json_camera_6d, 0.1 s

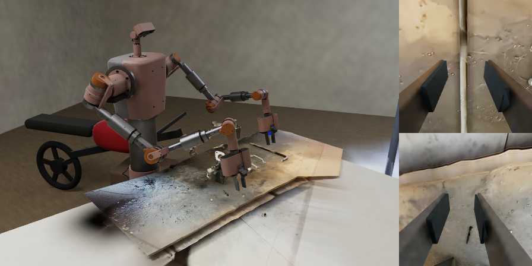R 183 237 1625, 20 95 25, -84 30 -46, 29. L 426 53 2183, 16 98 15, -76 22 -61, 42. Camera 865, 0 -94 -34
{"right": {"position": [0.183, 0.237, 1.625], "rotation": [0.512, 0.116, -0.851, -0.836, 0.295, -0.463], "gripper": 0.029}, "left": {"position": [0.426, 0.053, 2.183], "rotation": [0.624, 0.017, -0.782, -0.765, 0.221, -0.605], "gripper": 0.042}}

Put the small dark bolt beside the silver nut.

{"right": {"position": [0.167, 0.232, 1.646], "rotation": [0.474, 0.169, -0.864, -0.868, 0.255, -0.426], "gripper": 0.028}, "left": {"position": [0.426, 0.053, 2.183], "rotation": [0.623, 0.016, -0.782, -0.765, 0.222, -0.605], "gripper": 0.042}}
